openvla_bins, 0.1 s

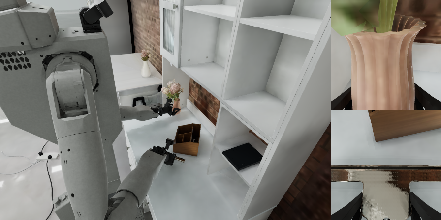R 21 293 1120, 29 33 90, 89 25 -38, 56. L 94 -18 1533, 84 -18 51, 53 48 -70, 67. Camera 940, 0 -83 -56

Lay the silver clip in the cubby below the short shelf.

137 133 122 127 134 133 43 121 133 121 129 133 132 170
